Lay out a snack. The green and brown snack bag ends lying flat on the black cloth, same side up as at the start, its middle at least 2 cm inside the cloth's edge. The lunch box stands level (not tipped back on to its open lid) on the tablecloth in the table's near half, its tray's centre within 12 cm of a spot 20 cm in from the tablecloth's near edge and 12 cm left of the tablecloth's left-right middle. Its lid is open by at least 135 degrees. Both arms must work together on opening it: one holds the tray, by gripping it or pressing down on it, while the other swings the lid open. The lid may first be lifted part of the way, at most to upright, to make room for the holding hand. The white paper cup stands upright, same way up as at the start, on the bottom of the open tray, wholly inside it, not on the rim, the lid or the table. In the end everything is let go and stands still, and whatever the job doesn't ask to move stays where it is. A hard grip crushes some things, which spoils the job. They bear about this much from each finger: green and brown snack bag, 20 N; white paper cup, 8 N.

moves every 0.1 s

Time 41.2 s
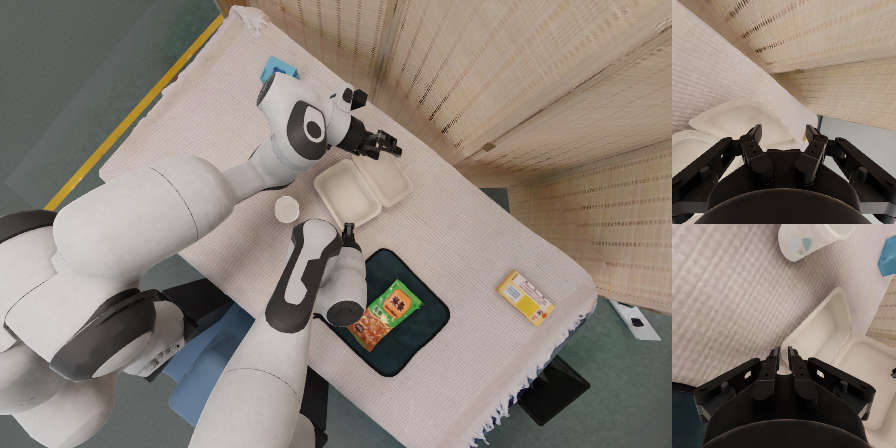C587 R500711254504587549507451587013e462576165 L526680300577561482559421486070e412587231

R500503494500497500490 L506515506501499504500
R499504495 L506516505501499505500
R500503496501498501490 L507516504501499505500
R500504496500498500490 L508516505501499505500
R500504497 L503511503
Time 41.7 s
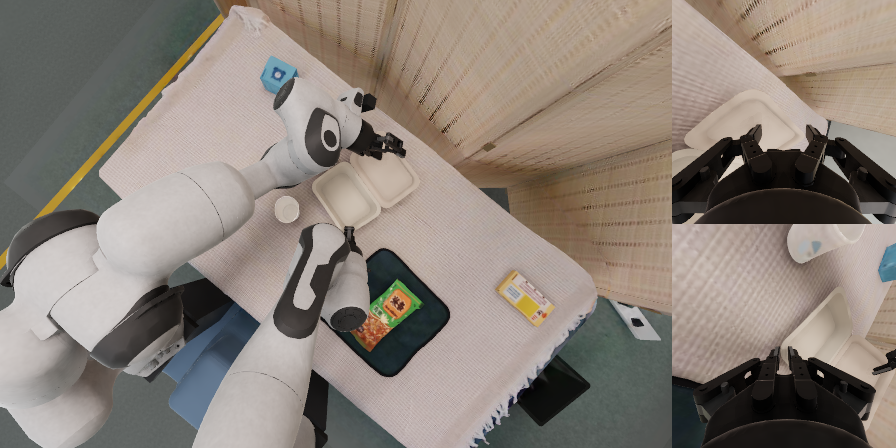C587 R500711253502587550504450586013e462576164 L530689302573567484565426486070e416593231

R499504497 L500503502
R499504497 L484485502
R499504498 L469474501
R500504498 L457472495504505499515
R500504498 L456480489509509499515
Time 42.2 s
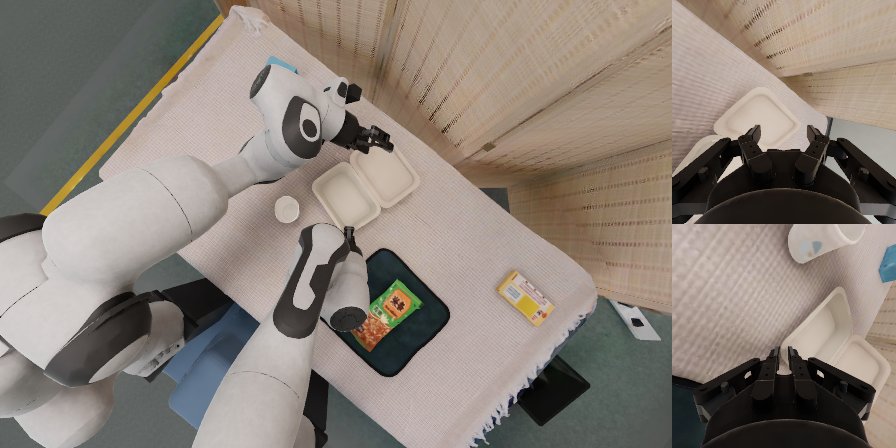C587 R500711252503587550504450587013e462576164 L518680303572567485564426480077e410583229

R500503498 L456494480516514499512
R500503498 L455499476521518498500
R500503498 L452501474523519498500
R500503498 L451501475524519498500
R500503498 L452500474524519498500
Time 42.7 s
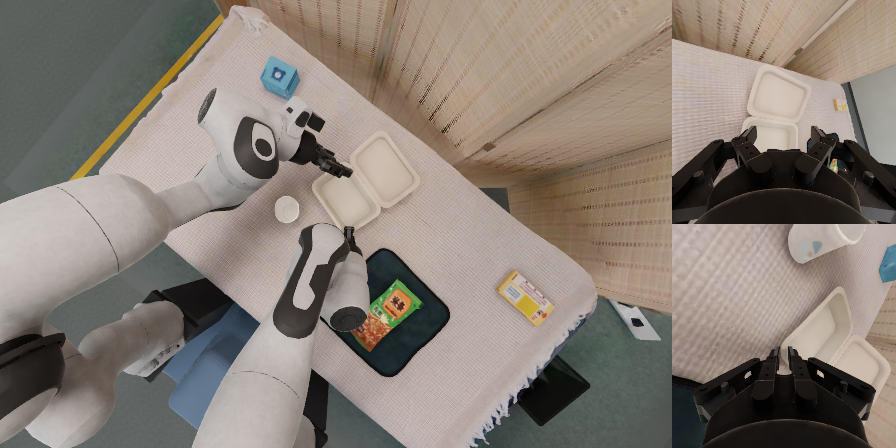C587 R500711252503587550504450587013e462576164 L494679292570571488546443432085e397568220

R500503498 L452500473523519497500
R500503498 L451500474523519497500
R500503498 L452500475524519498500
R500503498 L453500474524519498500
R500503498 L454500474523519498500
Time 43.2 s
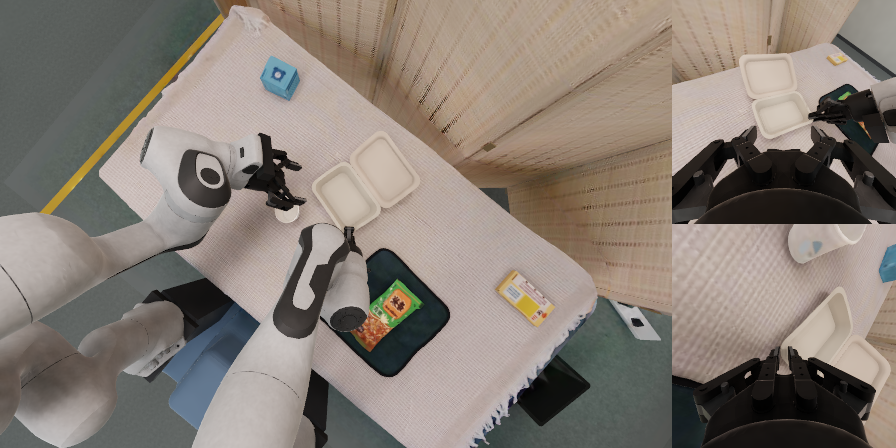C587 R500711252503587550504450587013e462576164 L469679279570572494513480403085e384557209

R500503498 L455504477519516498500
R500503498 L458506480515512498500
R500503498 L464510482509508498500
R500503498 L467513483505504499500
R500503498 L470516486
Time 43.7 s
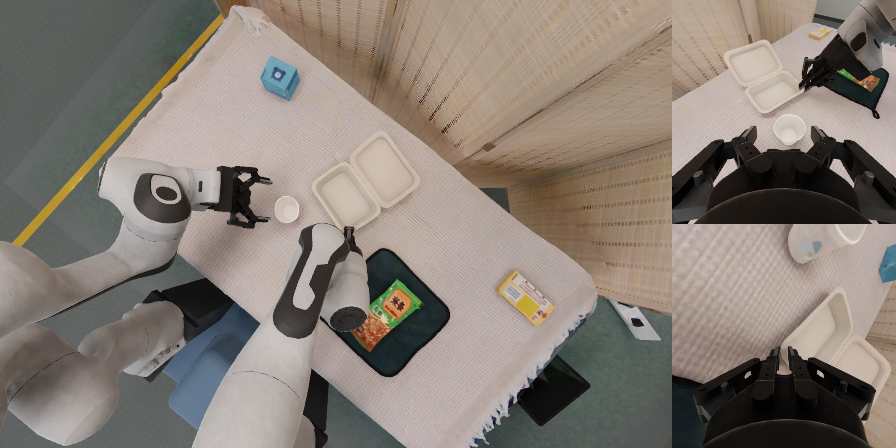C587 R500711252503587550504450587013e462576164 L449685270570571497496500400085e376553202

R500503498 L471517486
R500503498 L484509492
R500503498 L495501497
R500503498 L503497500
R500503498
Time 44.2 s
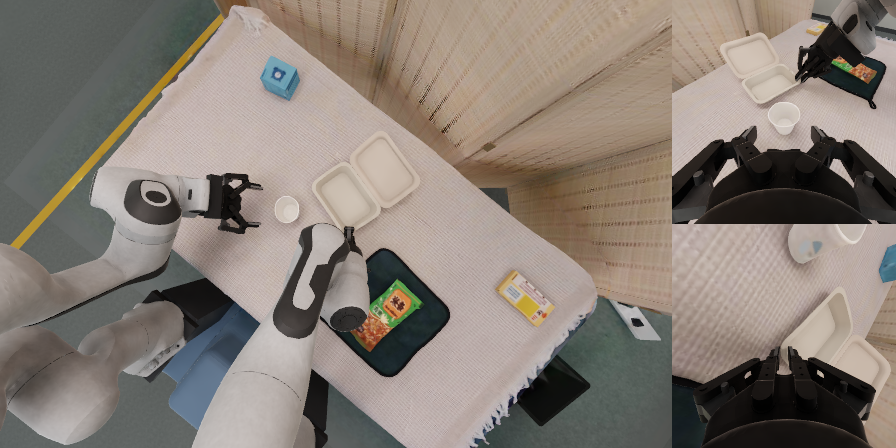C587 R500711252503587550504450587013e462576164 L444688268570571497496500400085e375553203

R500503498
R499503498
R500503498
R500503498
R500503498
R500503498
R500503498
R500503498
R499503498
R499503498 L508512500
R500503498 L515526500
R500503498 L513523501
R500503498 L513521503
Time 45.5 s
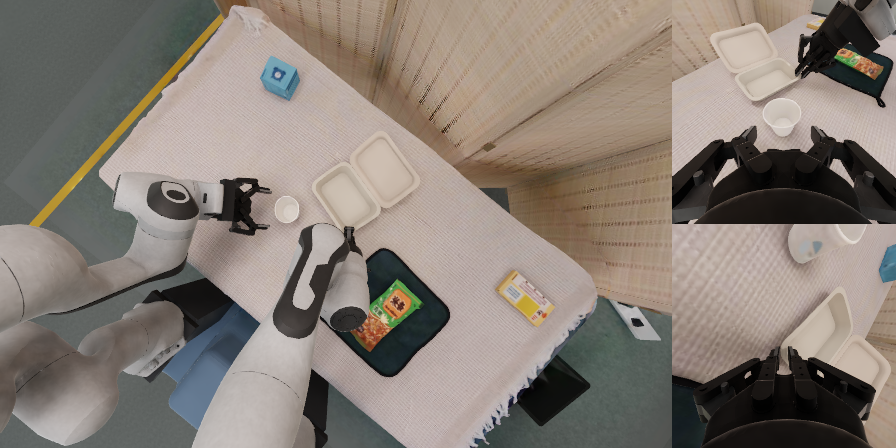C587 R500711252503587550504450587013e462576164 L448696267571571497496500400085e381557210

R500503498 L514519503
R499503498 L517528499
R500503498 L517526500
R500503498 L515516503
R500503498 L513515501
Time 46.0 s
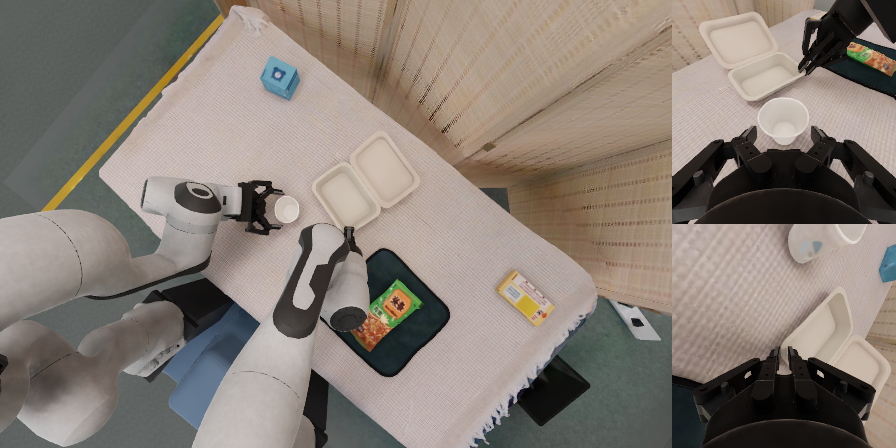C587 R500711252503587550504450587013e462576164 L455706267571571497496500400085e389562217

R500503498 L512516500
R500503498 L510513501
R499503498 L505506502500500500478
R500503498 L502502501500500500478
R500503498 L500500500500500500482
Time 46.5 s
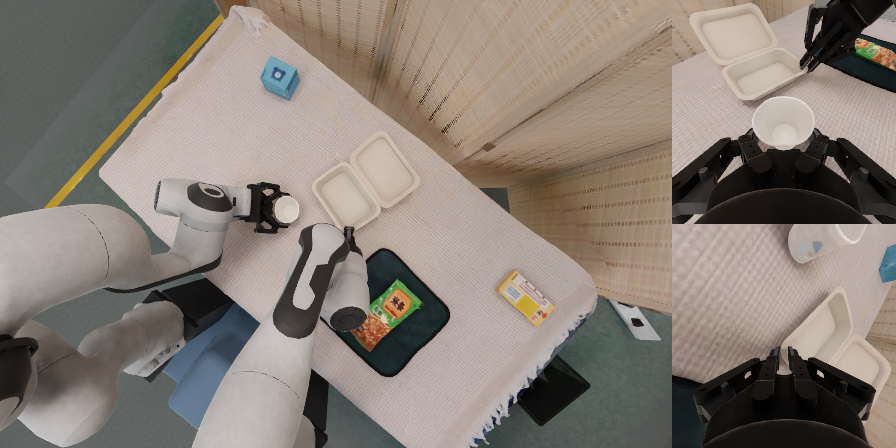C587 R500711252503587550504450587013e462576164 L458710267571571497496500400068e392565220

R500503498 L501500500500500500491
R499503498
R499503498
R500503498
R500503498
R500503498
R499503498
R499503498
R500503498
R500503498
R499503498
R499503498
R499503498 L500498500
R500503498 L500497500
R500503498 L499491500
R499503498 L499486499
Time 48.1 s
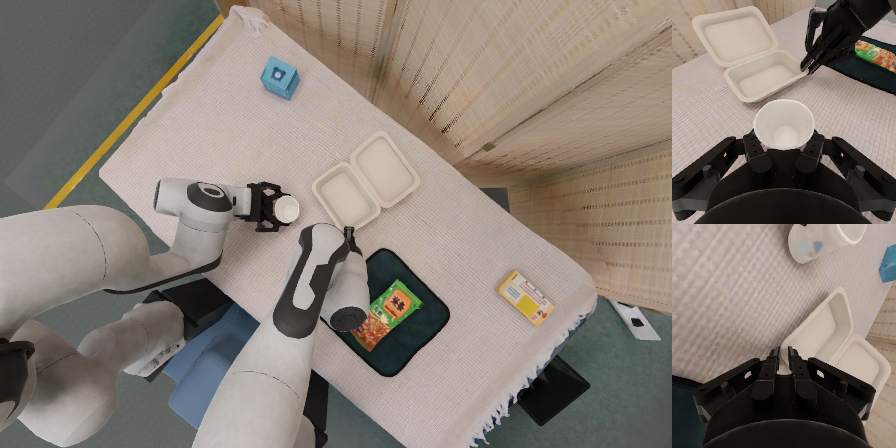C587 R500711252503587550504450587013e462576164 L458708268571570498496500400064e391564218

R499503498 L499475498
R499503498 L499468498
R500503498 L498463498
R500503498 L497463498
R499503498 L498479498
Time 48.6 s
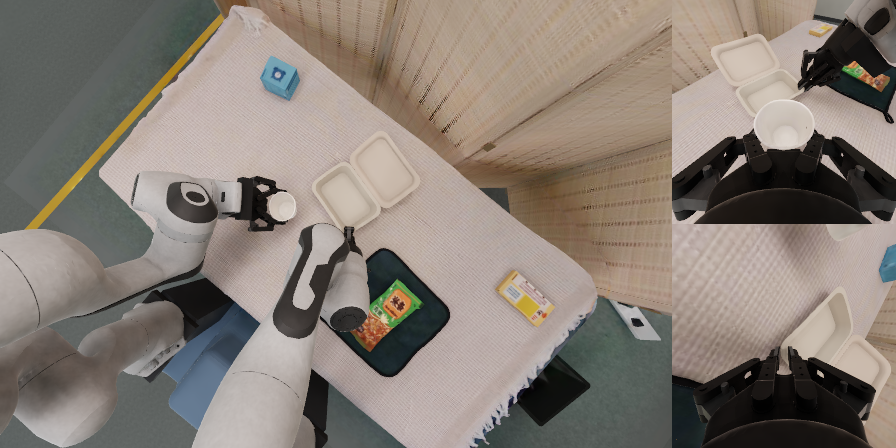C587 R500711252503587550504450587013e462576164 L458691268571570498497500400064e384557209

R499503498 L499495498
R499503498 L499505498
R500503498
R500503498 L500498501
R500503498
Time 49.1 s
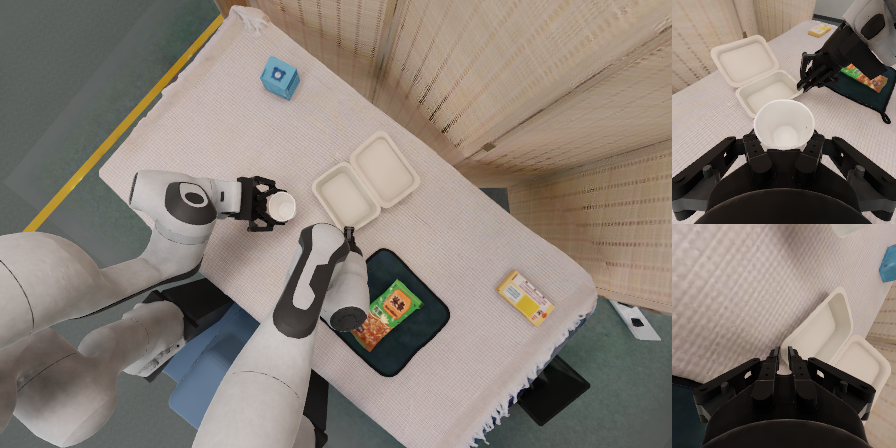C587 R500711252503587550504450587013e462576164 L458691267571571497496500400064e383556207

R499503498
R499503498
R500503498
R499503498
R499503498
R499503498
R499503498
R498499497
R497495496
R492495493500499500490 L498500497
R489495494501498500490 L496500494
R483496490501496500490 L494499491
R480497487500496500490 L494499490
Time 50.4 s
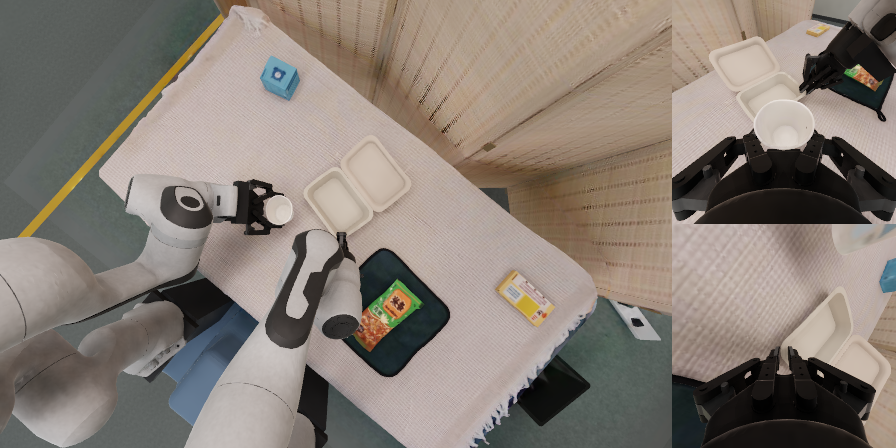C587 R494711248501587549500451587013e460573161 L456691265571571497496500400064e381555206

R475497483500496501490 L493500489
R473496483501495500490 L492501487
R472497481501495500490 L492500486
R473496481501495500490 L492499486
R483497489501497500490 L496499492
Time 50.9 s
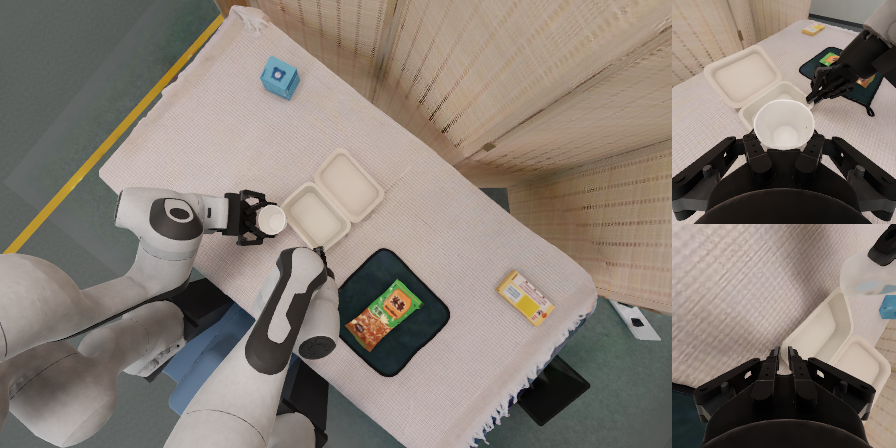C587 R479711238496587548493451587013e456568156 L452691259571571497496500400064e378554202

R483496490501497501490 L495500492
R478497487501495500490 L494501490
R480497487501496500490 L494500490
R481496488501497500490 L495500491
R484497490501497500490 L496501492
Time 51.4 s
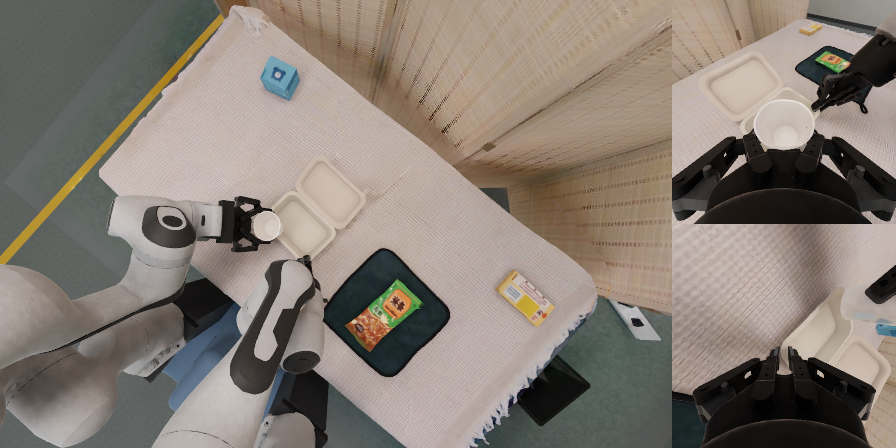C587 R469710231493587548487451586013e452566152 L449692255571571497496500400064e376553199

R484498489501497501490 L496502491
R485498492501497500490 L497501493
R490498495 L497501495
R489499494501498500490 L497503494
R490499495 L498501495
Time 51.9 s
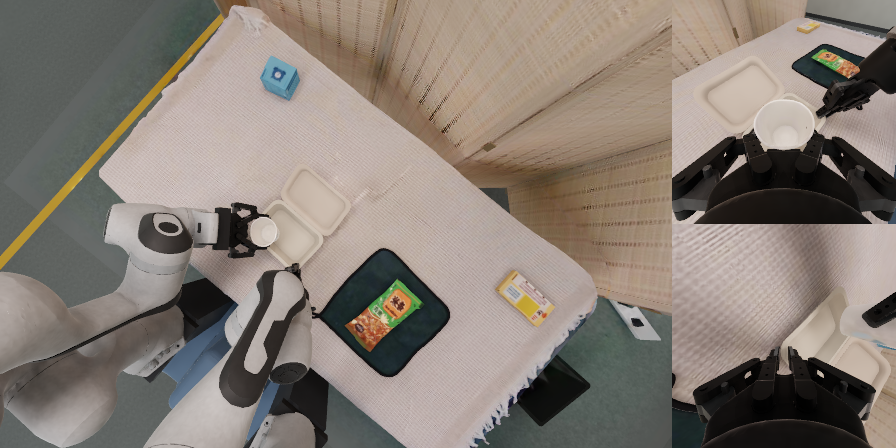C587 R462711226491587548483451586013e450564150 L446692251571571497496500400064e375552198

R496497500 L499500498
R497498500 L499501498
R495499500501499500490 L499503498
R493500498 L499503497
R494500498501499501490 L499503497
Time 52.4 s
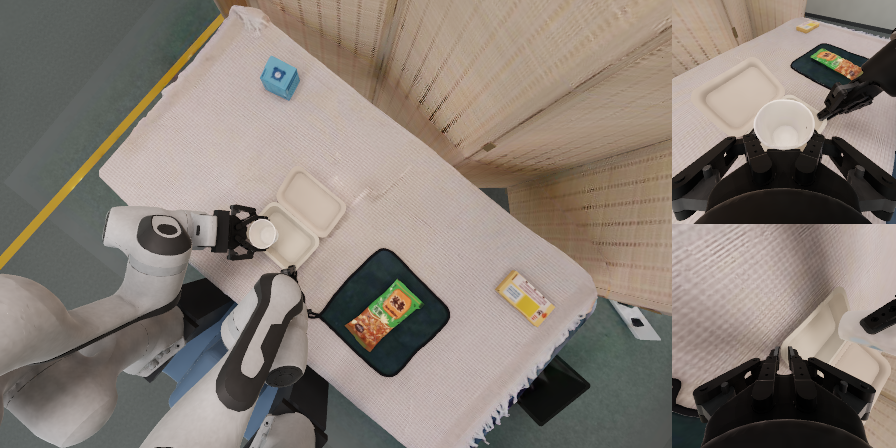C587 R460711224490587548482451585013e449564149 L446693250571570497496500400064e375552198

R495501497 L499503497
R496501498 L500503498
R497501499
R498500500
hold
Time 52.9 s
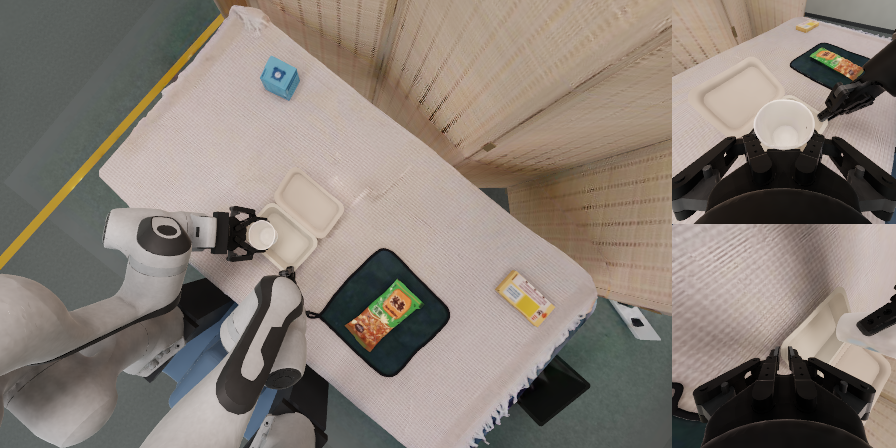C587 R458711224489587549482450585013e449564149 L445694249571570497496500400064e375552198

hold
hold
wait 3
L500510500
L500520501
L500517501
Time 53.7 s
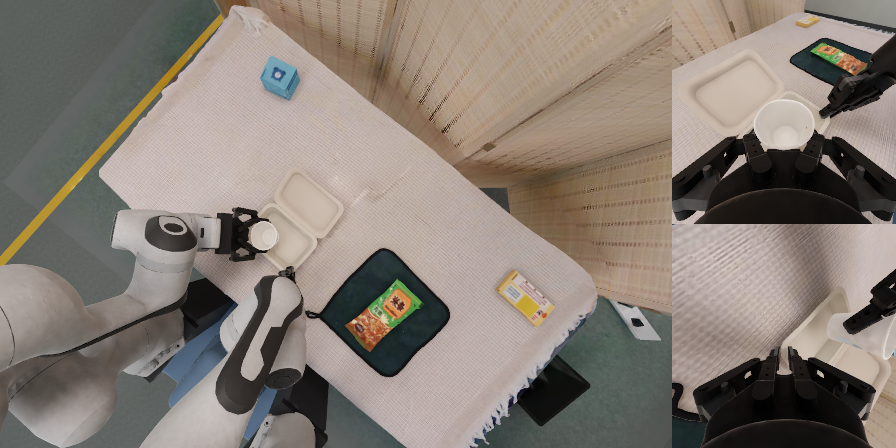C587 R458711224489587549482450585013e449564148 L445699249570571497496500400064e379554202

L501513503
L500510502
L499515500
L500513501
L500508502
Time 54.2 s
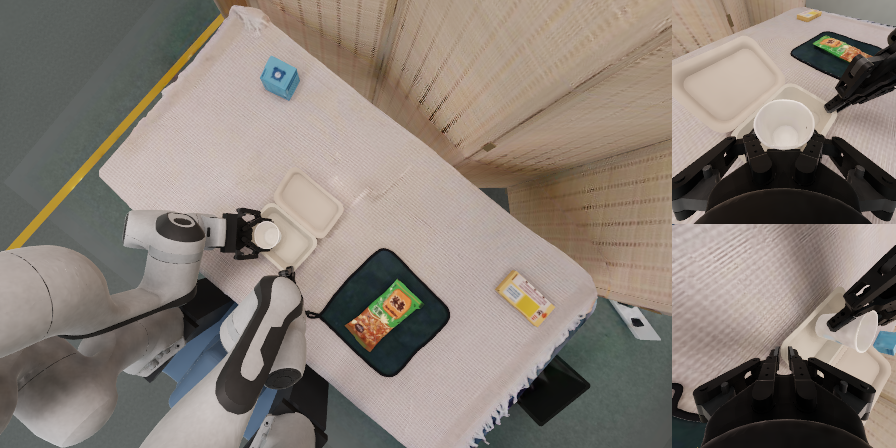C587 R458711224489587549482450585013e449564148 L446705250570571497496500400064e384557208

L500507501
L500505501
L500504502
L500505501
L499507500
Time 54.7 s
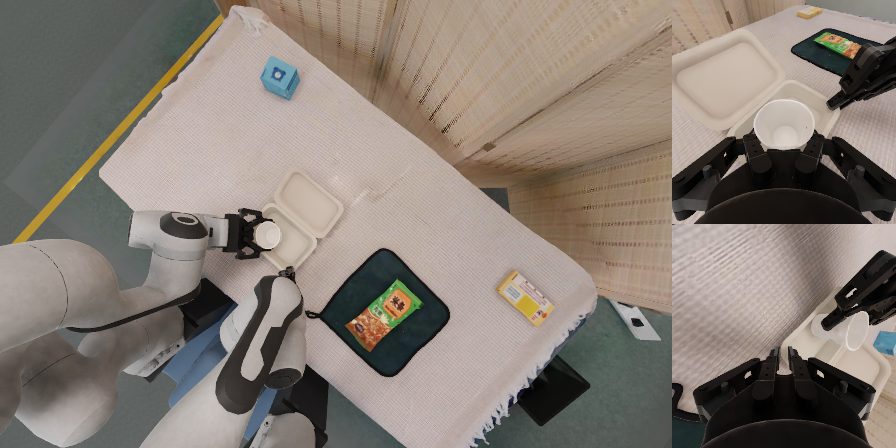C587 R458711224489587549482450585013e449564148 L446709249570571497496500400064e386558211

L500505501
hold
hold
hold
hold
hold
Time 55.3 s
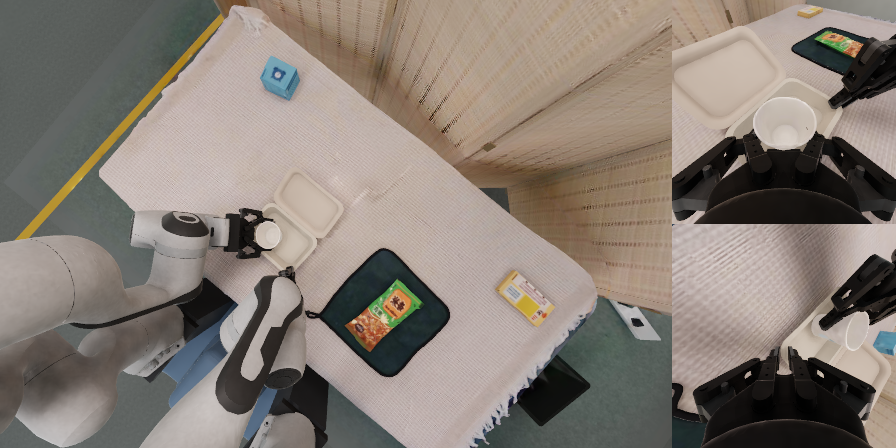C587 R458711224489587549482450585013e449564148 L446709250571571497496500400064e386559212

hold
hold
L499500500500500500514
L499500500500500500514
L500500500500500500511
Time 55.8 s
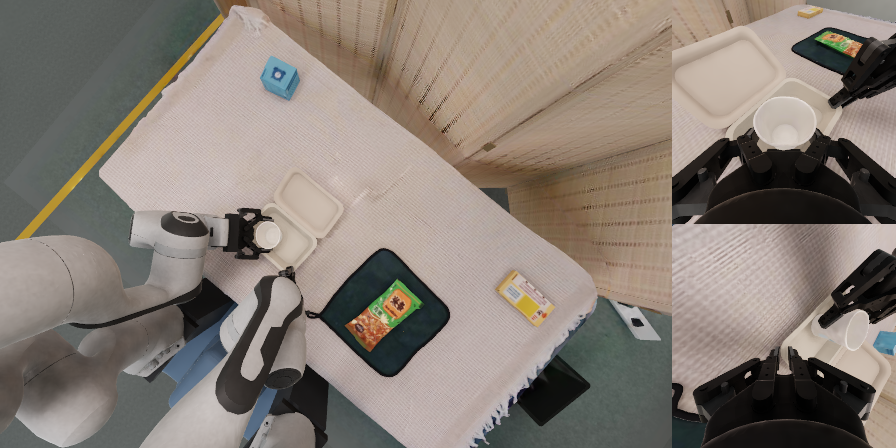C587 R458711224489587549482450585013e449564148 L445709250571571497496500400077e386559212

hold
hold
hold
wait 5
R500500500500499500517
R500500500500499500517
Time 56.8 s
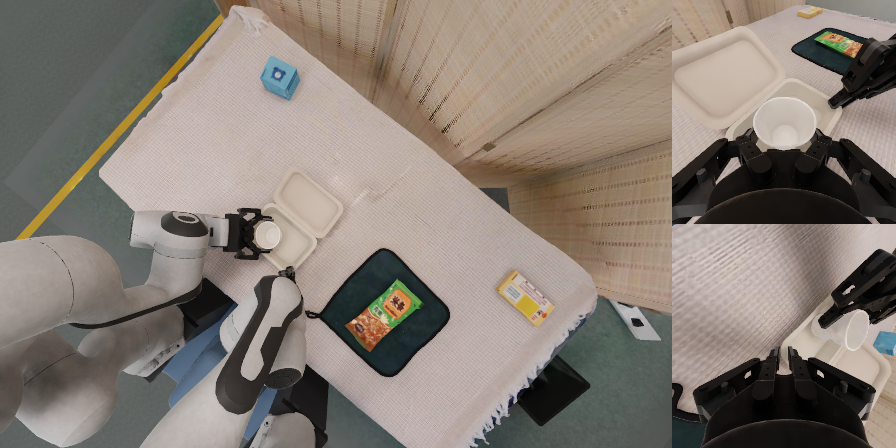C587 R458711224489587549482450585018e449564148 L446709250571571497496500400078e386559212

R501500500500499500517
R502500500500500499508
hold
hold
hold
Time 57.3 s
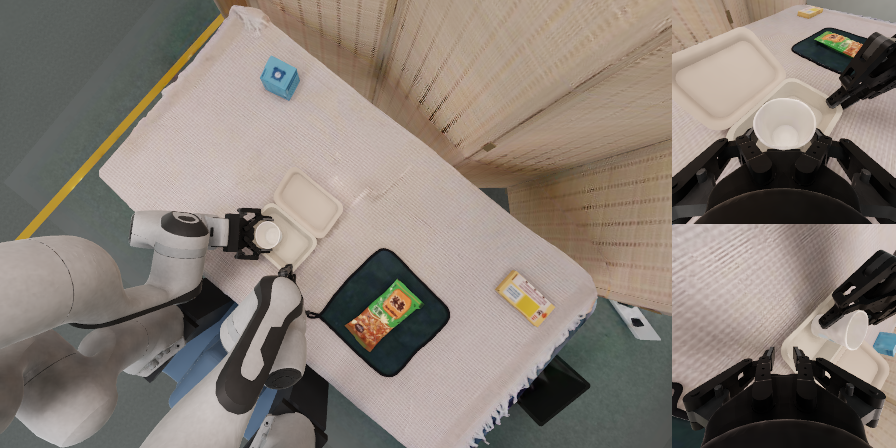C587 R458711224489587549481450585030e449564149 L446709250571571497496500400078e386559212

hold
hold
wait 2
L494492500
L489484500
R500493496 L483476500
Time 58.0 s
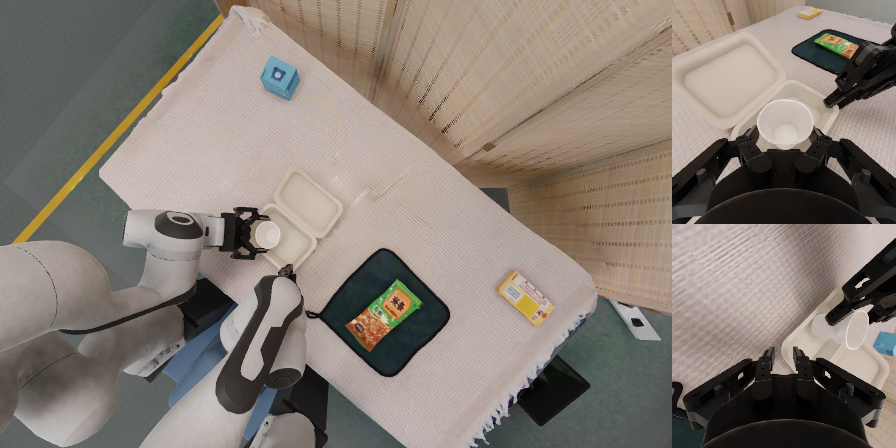C587 R459711224490587548481450585030e449563147 L443705250571571498496500400078e382557208

R501486492 L482476499
R503477487 L482475499
R504474485 L481472499
R511469480 L478462499
R517464476 L476455499
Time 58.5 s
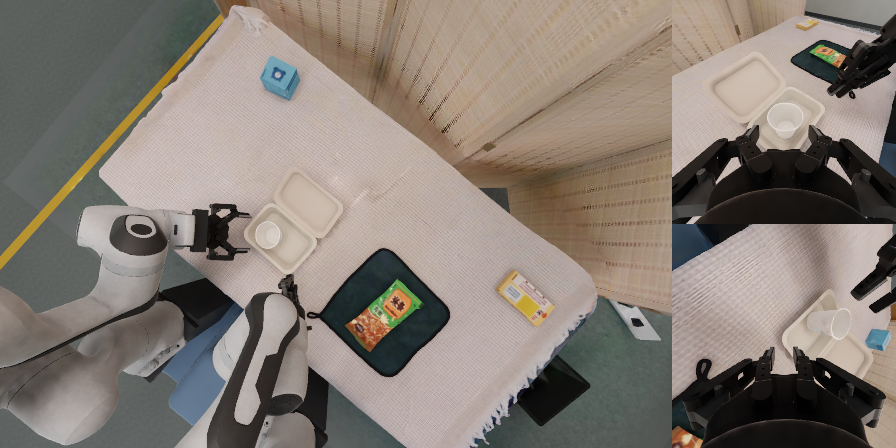C587 R462699217490587548481451585030e454556135 L433689251571571498496500400078e367551192

R522459472 L476452499
R521459471 L475454497
R510477482 L485475496
R501494494 L494493497
R499505502 L502506498
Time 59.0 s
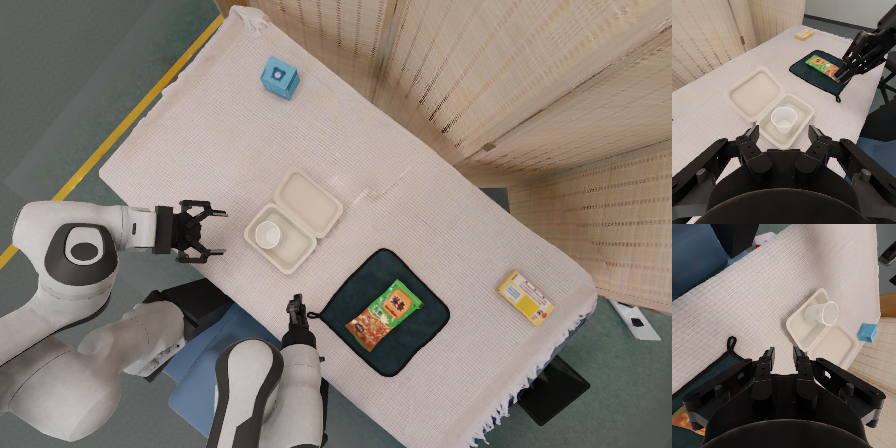C587 R468686208490587549481450585030e462551114 L426675250570571497496500400078e353552171

R500502503 L502502501
hold
R500498499
hold
hold
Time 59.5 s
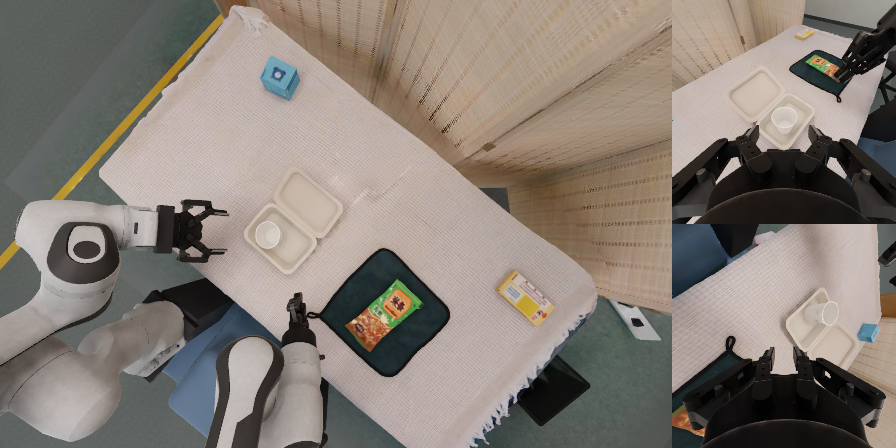C587 R469686208490587549481450585030e462551115 L426675251571571497496500400078e353551172

hold
hold
hold
hold
hold
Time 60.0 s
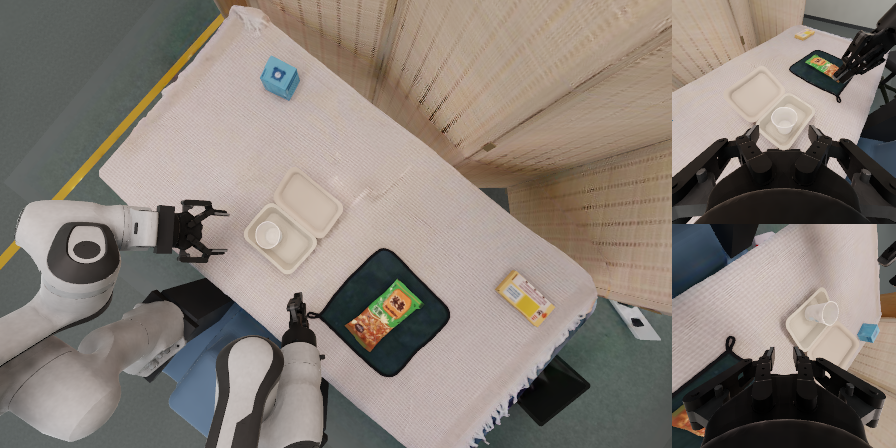C587 R469686208490587549481450585030e462551115 L426675251571571497496500400078e353551172

hold
hold
hold
hold
hold
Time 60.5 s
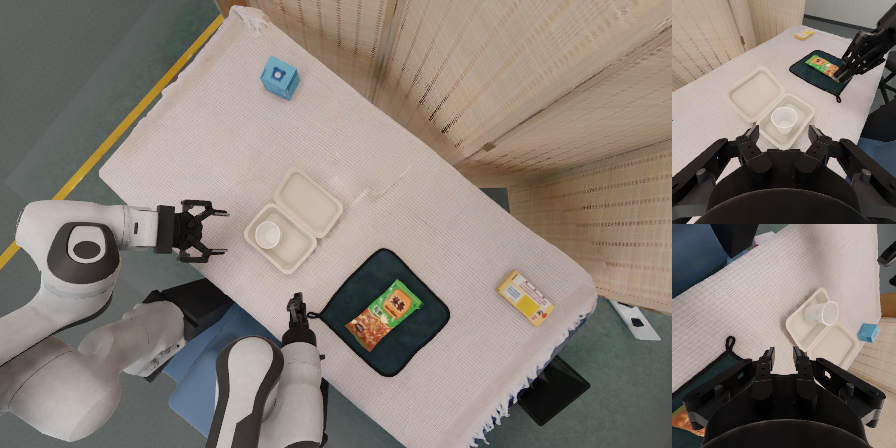C587 R469686208490587549481450585030e462551115 L426675251571571497496500400078e353551172

hold
hold
hold
hold
hold
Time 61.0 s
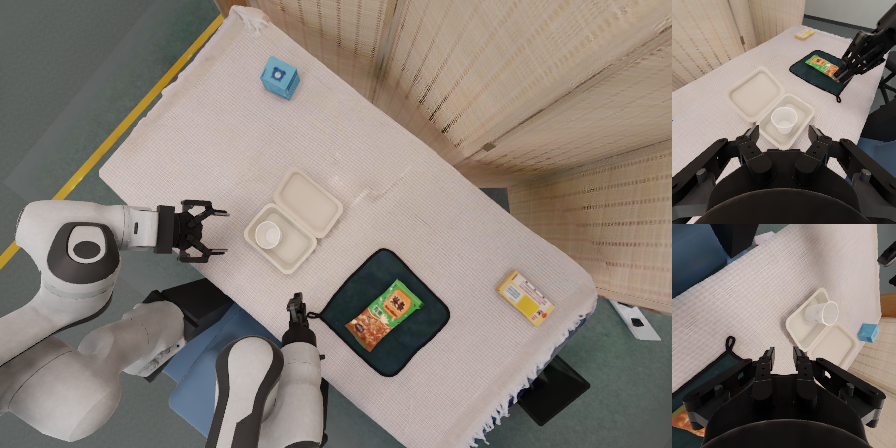C587 R468686208490587549481450585030e462551115 L426675251571571497496500400078e353551172

done
